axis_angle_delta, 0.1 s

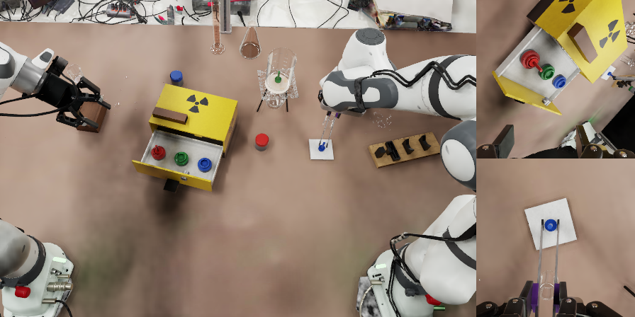R 481 -351 153, 4 -1 -100, 25 97 0, 29. L 371 341 272, -14 -75 -64, 54 -60 59, 65. Camera -198 -30 1184, 44 -1 -90, 2 -100 2

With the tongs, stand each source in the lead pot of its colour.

right position: 0.3 -0.1 -0.4; rotation: -0.76 0.08 0.64 0.2; gripper: 2.8
left gripper: 6.4
